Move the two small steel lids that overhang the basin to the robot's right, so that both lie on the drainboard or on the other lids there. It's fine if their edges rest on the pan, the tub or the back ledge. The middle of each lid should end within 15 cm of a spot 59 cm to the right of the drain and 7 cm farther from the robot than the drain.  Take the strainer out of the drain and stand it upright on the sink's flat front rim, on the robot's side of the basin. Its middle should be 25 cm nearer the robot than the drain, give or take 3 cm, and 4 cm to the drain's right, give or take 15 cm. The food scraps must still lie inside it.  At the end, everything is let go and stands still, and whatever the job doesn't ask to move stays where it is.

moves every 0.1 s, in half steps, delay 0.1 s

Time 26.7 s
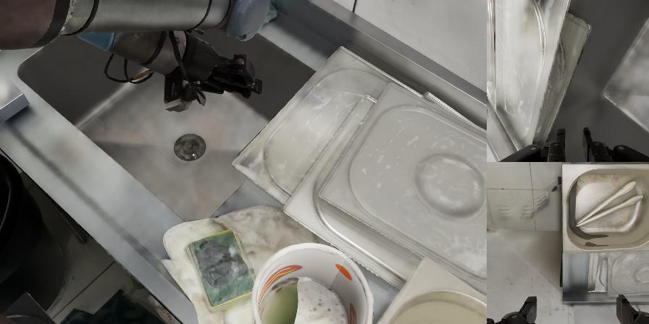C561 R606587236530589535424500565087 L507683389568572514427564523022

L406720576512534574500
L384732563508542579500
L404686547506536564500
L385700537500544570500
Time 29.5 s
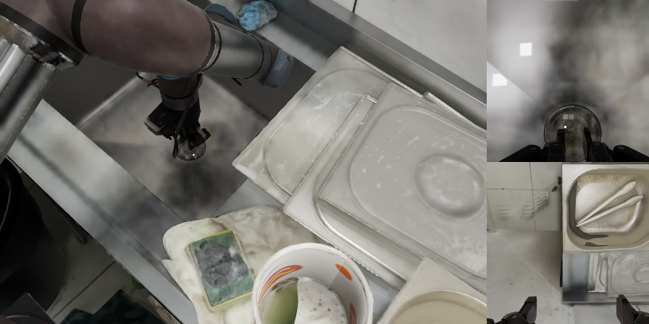C561 R606587236530589535424500565087 L470753403500600500424500565022

L500526500
L500518500500500500478
L500512500500500500478
L500506500500500500478
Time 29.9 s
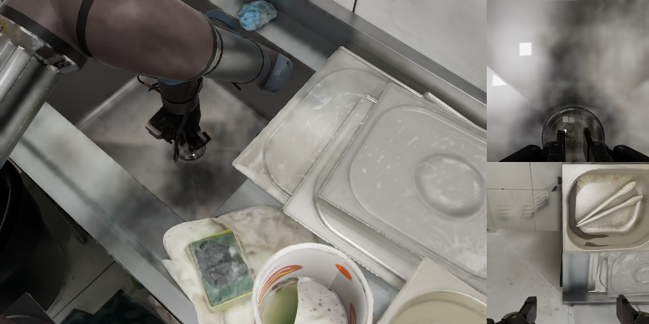C561 R606587236530589535424500565087 L470756402500600500424500565022

hold
L501502502500500500489
L500502500500500500489
L500502500500500500489
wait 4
L500490500
L500478500
L500478500
L500466500
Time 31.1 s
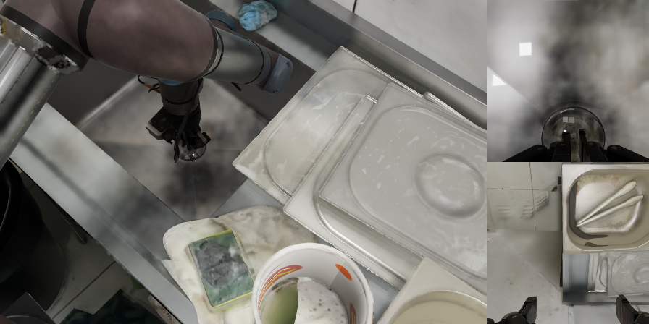C561 R606587236530589535424500565087 L470756402499600500424500565011

L501458502
L500454500
L500452500
L500462500
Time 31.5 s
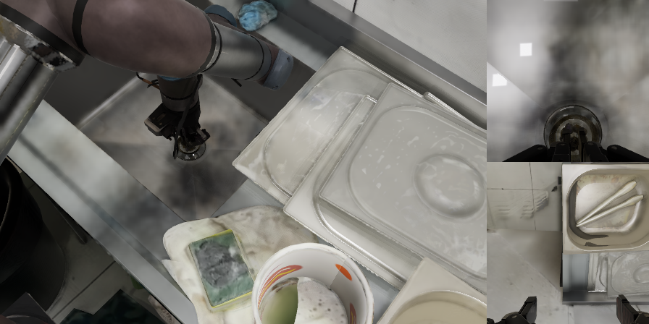C561 R606587236530589535424500565087 L470752402499600500424500565011

L500472500
L501482502
L501488502
L501492502
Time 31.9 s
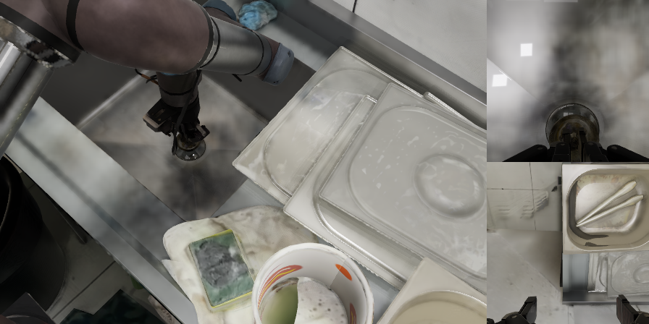C561 R606587236530589535424500565087 L470749402499600500424500565011

L500496500
hold
hold
hold
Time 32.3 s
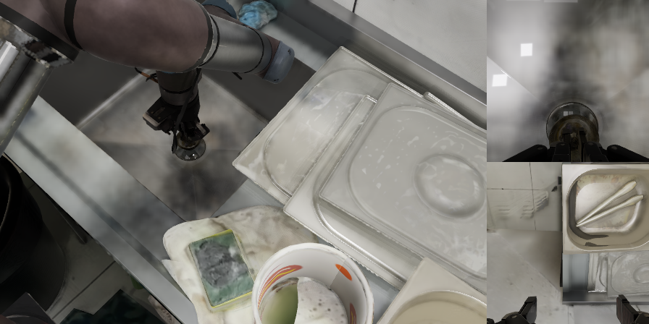C561 R606587236530589535424500565087 L470747403500600500424500565011

hold
L499492498
L495460491
L489412481
L480356463
L466304441
L451262415
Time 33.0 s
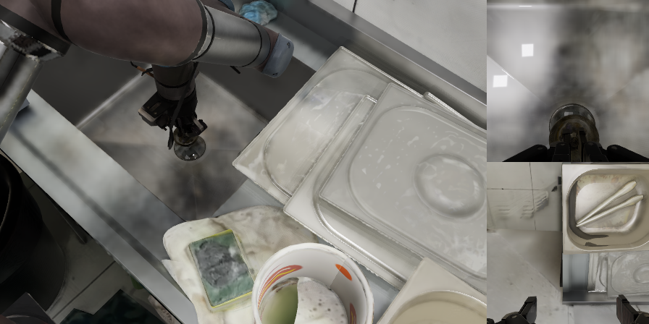C561 R606587236530589535424500565087 L469739400500600500424500565011

L455306427
L442292404
L428286382
L440330401
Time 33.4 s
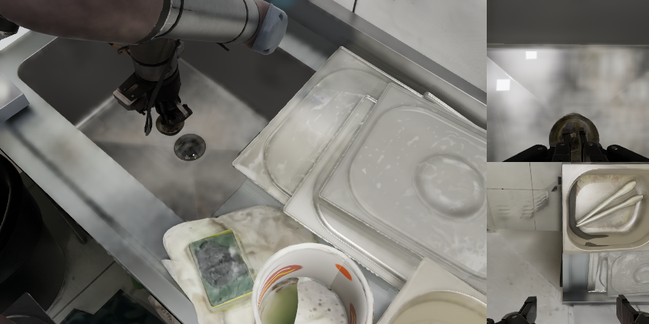C561 R606587236530589535424500565087 L464713391500600500424500565011

L423320378
L411322357
L396322336
L415364367
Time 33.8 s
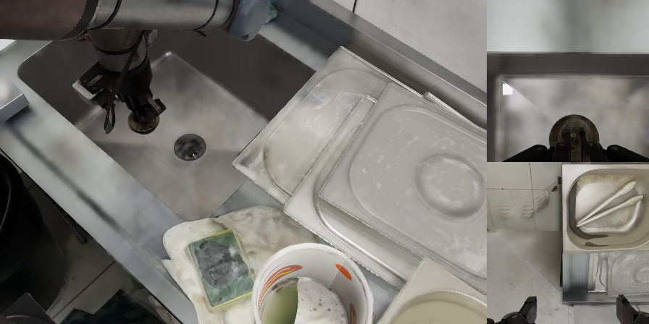C561 R606587236530589535424500565087 L455690377500600500424500565011

L412380364
L417402370
L423418381
L438438402
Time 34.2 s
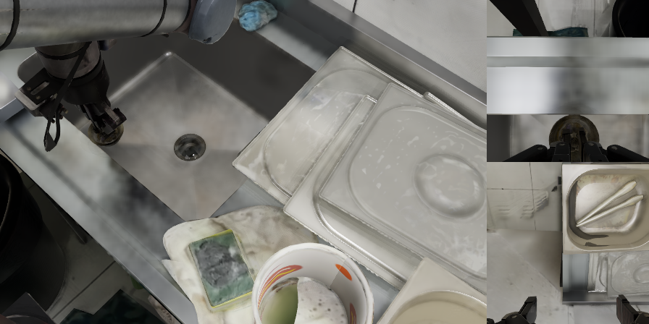C561 R606587236530589535424500565087 L444674360500600500424500565011

L457460433
L475478459
L486488478
L493494488
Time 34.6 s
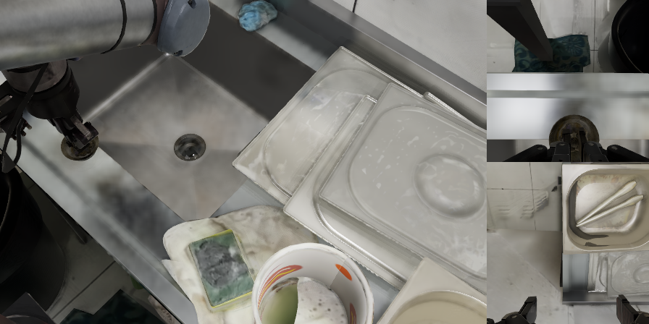C561 R606587236530589535424500565087 L438668351500600500424500565011

L497498495
hold
hold
hold
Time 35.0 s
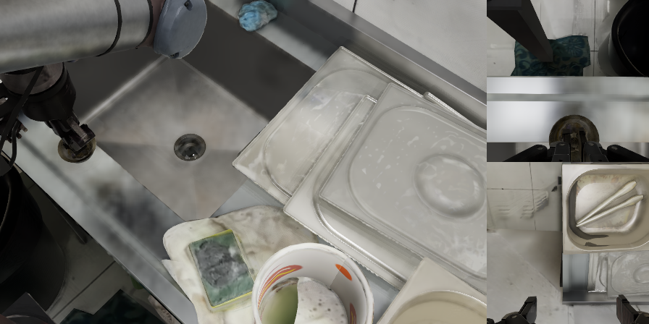C561 R606587236530589535424500565087 L438668350500600500424500565011

hold
L500512500
L500524500
L500536500
L500544500
L501548502
L501550502
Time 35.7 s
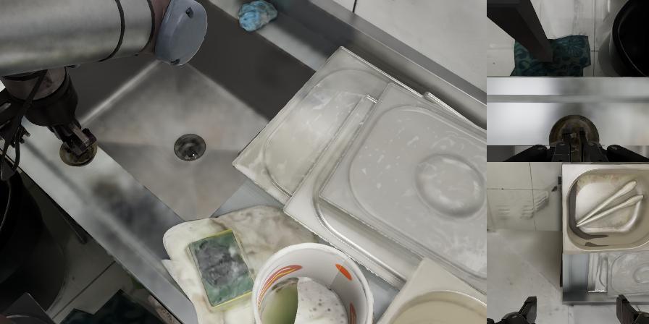C561 R606587236530589535424500565087 L437671350500600500424500565011

L501548502
L500548500
L500548500
L500542500
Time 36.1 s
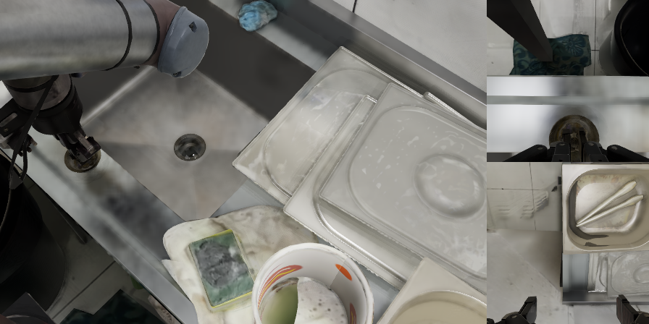C561 R606587236530589535424500565087 L437677350500600500424500565011

L500538500
L500532500
L500524500500500500514
L500516500500500500511
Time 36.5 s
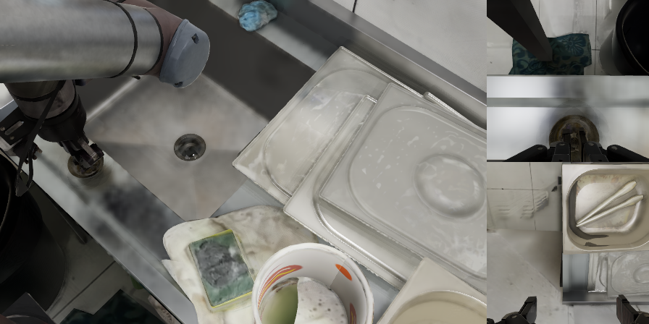C561 R606587236530589535424500565087 L437681350500600500424500565011

L501510502500500500511
L501506502500500500511
L501504502
hold
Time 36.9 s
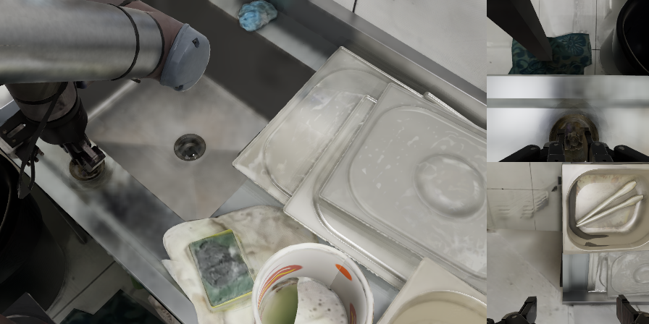C561 R606587236530589535424500565087 L437683350500600500424500565022

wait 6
L500486500
L500474500
L500470500
L500462500500500500540
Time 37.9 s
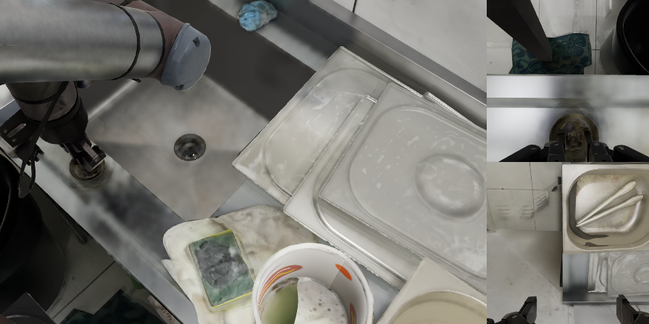C561 R606587236530589535424500565087 L438682350499600500424500565022

L500458500500500500540
L500454500500500500540
L500450500500500500540
L500448500500500500540
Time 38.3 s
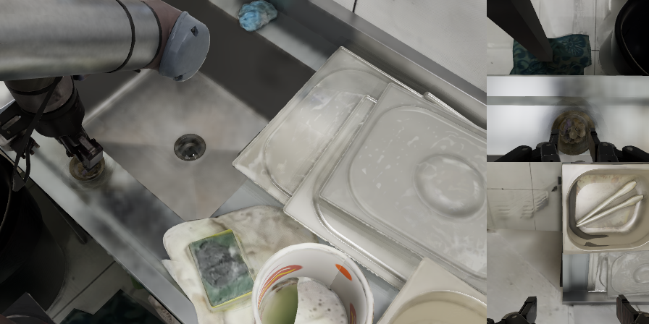C561 R606587236530589535424500565087 L438677350499600500424500565043

L500448500500500500537
L500448500502500499525
L500454500502500499525
L499466498502500499514
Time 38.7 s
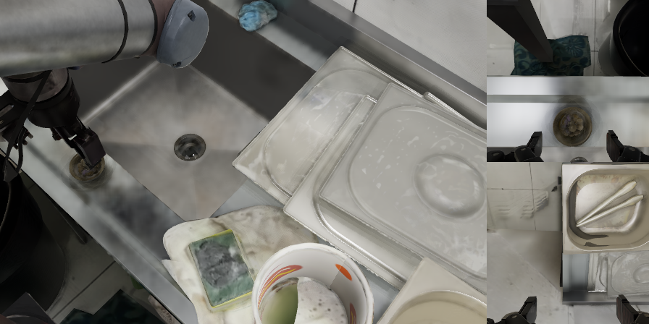C561 R606587236530589535424500565087 L438671350499600500424500565080

L499478498
L499488498
L500494500
hold
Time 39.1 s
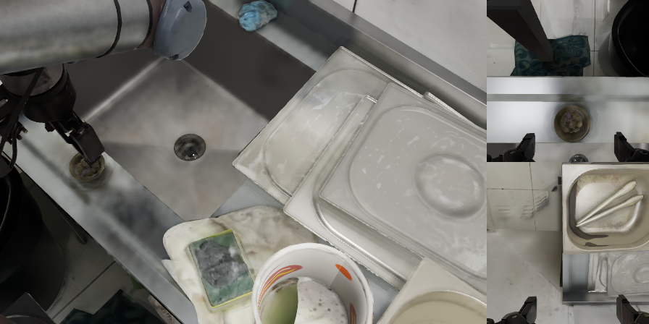C561 R606587236530589535424500565087 L437668350500600500424500565087

hold
hold
hold
hold
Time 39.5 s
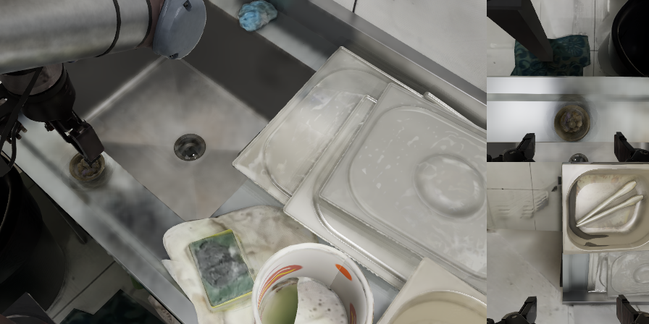C561 R606587236530589535424500565087 L438668350500600500424500565087

hold
hold
hold
hold
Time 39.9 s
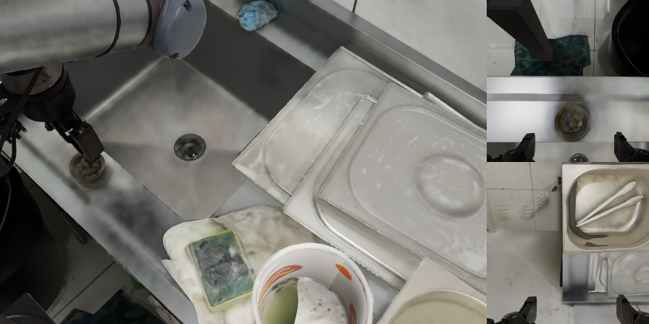C561 R606587236530589535424500565087 L438668350500600500424500565087

hold
hold
hold
hold
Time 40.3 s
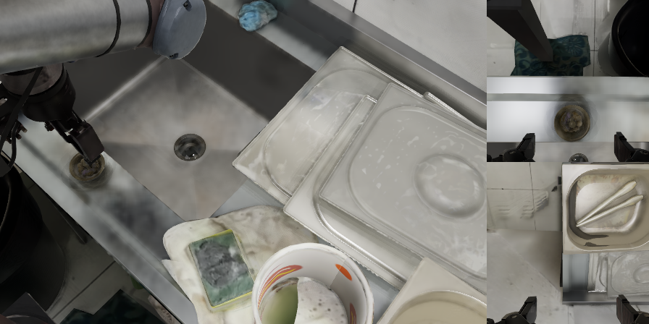C561 R606587236530589535424500565087 L438668350500600500424500565087

done
